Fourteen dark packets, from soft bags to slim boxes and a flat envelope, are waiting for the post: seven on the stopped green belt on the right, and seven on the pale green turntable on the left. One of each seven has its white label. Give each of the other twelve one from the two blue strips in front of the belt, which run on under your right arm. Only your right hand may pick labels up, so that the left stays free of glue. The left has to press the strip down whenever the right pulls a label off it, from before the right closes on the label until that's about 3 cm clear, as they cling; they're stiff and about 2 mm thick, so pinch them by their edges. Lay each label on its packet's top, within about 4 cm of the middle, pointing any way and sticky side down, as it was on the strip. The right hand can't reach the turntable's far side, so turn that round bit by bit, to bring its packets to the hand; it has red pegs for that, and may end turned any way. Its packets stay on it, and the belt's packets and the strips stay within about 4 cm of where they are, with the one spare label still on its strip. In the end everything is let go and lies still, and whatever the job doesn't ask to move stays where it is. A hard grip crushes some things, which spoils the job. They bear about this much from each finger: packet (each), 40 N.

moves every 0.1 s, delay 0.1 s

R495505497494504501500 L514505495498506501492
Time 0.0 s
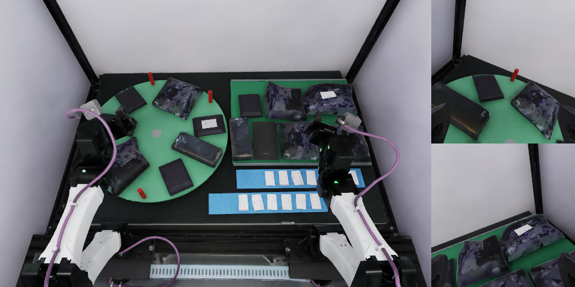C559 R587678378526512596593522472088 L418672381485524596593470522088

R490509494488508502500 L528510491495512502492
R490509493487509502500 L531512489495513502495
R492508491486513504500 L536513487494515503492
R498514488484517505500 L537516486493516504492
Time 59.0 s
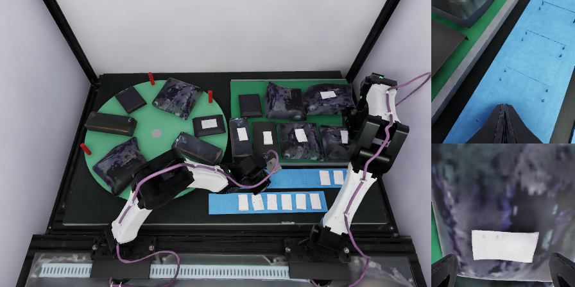C559 R618723391499600498502498400073 L545739356564569534546500411000

R469460448497501486494 L494510496498500504500
R469465449499501482500 L494510496498500504500
R474473461502501480500 L494510496498500504500
R480483467504502478500 L494511497498500504500
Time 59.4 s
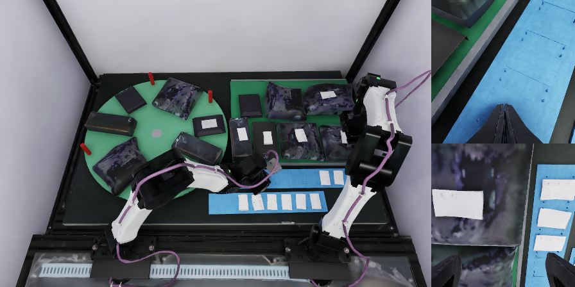C559 R610711377508600495504495400067 L545739356564569534546500411000

R484489469505504476500 L494511496498501504500
R487491473505504477500 L494510497498501504500
R488497476506504477500 L494510496498501504500
R491504479507504476500 L494510496498500504500
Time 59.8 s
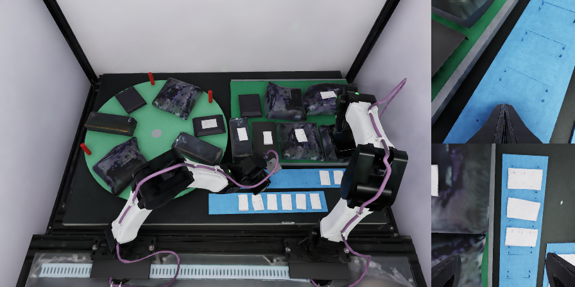C559 R602711365525597494505492400067 L545739356564569534546500411000

R491513476507504476500 L494510496498500504500
R495520484507504477500 L494511497498500504500
R499524493509504479500 L494510497498501504500
R503525500510505481500 L494510497498501504500
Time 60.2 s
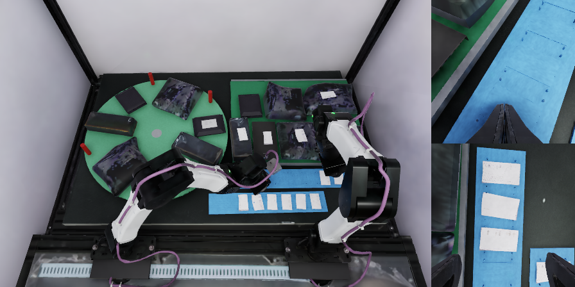C559 R597718356540591493506489401067 L545739356564569534546500411000

R504520504510504484500 L494510496498500504500
R505518507509503488500 L494510496498500504500
R505516509508503491500 L494510496498500504500
R505514509507502493500 L494511496498501504500
